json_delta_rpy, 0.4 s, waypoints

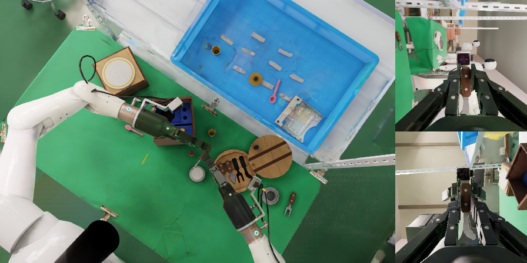R 437 -94 327, 38 92 1, -1 1 -100, 16. L 464 -75 328, 23 -97 -1, 0 -1 100, 16. Camera 329 -141 1539, 13 10 -99, 60 -80 0

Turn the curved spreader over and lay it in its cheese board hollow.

{"right": {"position": {"x": -2.2, "y": 1.1, "z": 0.2}, "rotation": {"roll": 0.1, "pitch": 0.0, "yaw": 0.4}, "grip": 0.02}, "left": {"position": {"x": -1.2, "y": -0.7, "z": 0.3}, "grip": 0.37}}
